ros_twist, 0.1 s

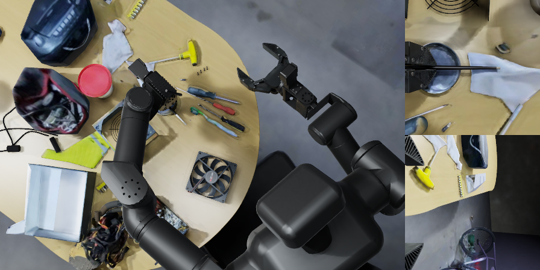R 473 -220 166, 94 16 -29, 16 -99 -1, 108. L 511 74 29, 0 0 -100, 17 -99 0, 8. Camera 233 129 1409, 9 -7 -99, -57 -82 1

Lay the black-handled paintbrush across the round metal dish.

right_twist: {linear: {x: 0.000, y: 0.000, z: 0.000}, angular: {x: 0.00, y: 0.00, z: 0.00}}
right_gripper: {position: 0.108}
left_twist: {linear: {x: 0.000, y: 0.000, z: 0.000}, angular: {x: -0.01, y: -0.06, z: -0.01}}
left_gripper: {position: 0.021}
